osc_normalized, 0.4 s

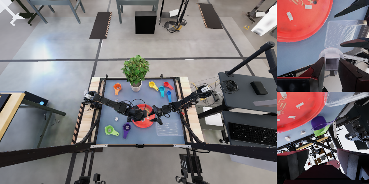R -141 -83 146, -32 87 -37, -90 -16 41, 53. L -162 -12 199, -16 -60 -78, 13 -80 59, 16. Camera -301 19 1035, 43 0 -90, 0 -100 0

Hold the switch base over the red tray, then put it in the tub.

[0.000, 0.000, 0.000, 0.000, 0.000, 0.000, -0.30, -0.023, -0.035, 0.022, -0.092, 0.082, 0.077, 1.00]
